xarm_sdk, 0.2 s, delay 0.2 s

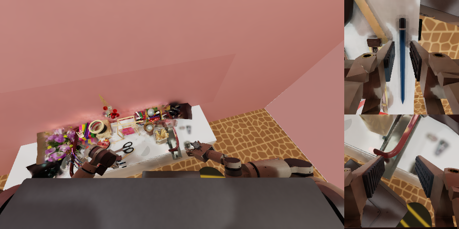R 344 -111 165, 44 37 -82, 64 -76 0, 40. L 273 354 29, 0 0 -100, -96 -26 0, 19. Base. Head 0 58. Camera 129 -2 878, 53 -1 -85, 0 -100 0
right.set_servo_cartesian([343.6, -111.0, 165.0, -179.9, -34.9, 40.1])
right.set_gripper_position(446)
left.set_servo_cartesian([273.2, 354.4, 28.9, 179.9, 0.1, -74.8])
left.set_gripper_position(216)
base.move(0.0, 0.0, 0.0)
head.move(0.0, 57.9)

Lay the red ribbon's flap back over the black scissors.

right.set_servo_cartesian([343.7, -110.8, 165.0, -180.0, -34.9, 40.2])
right.set_gripper_position(447)
left.set_servo_cartesian([290.4, 353.9, 93.7, 179.8, 0.3, -74.7])
left.set_gripper_position(683)
base.move(0.1, 0.1, 0.0)
